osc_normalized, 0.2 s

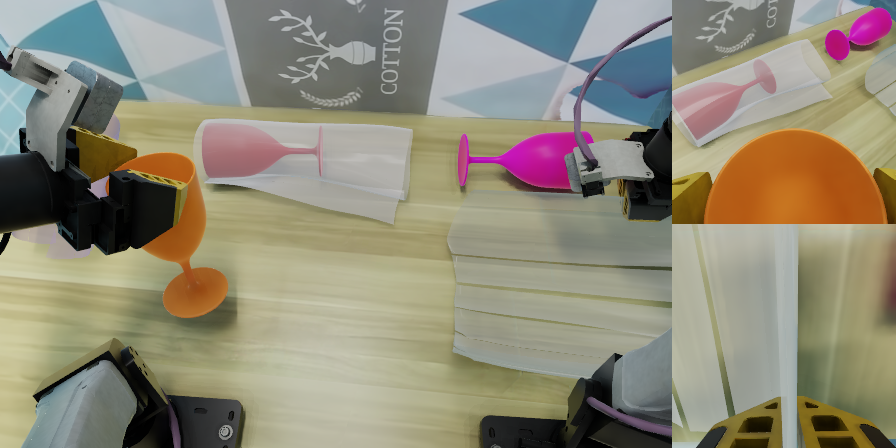R 281 -328 73, 1 -1 -100, 100 -1 1, 4. L 184 202 235, 63 -56 -54, -59 -79 13, 82. Camera -84 -5 568, 55 7 -83, 7 -100 -4

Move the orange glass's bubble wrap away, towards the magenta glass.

[0.002, -0.001, 0.001, 0.009, -0.001, -0.005, 1.00, -0.018, -0.076, -0.117, 0.027, -0.160, -0.350, -0.45]
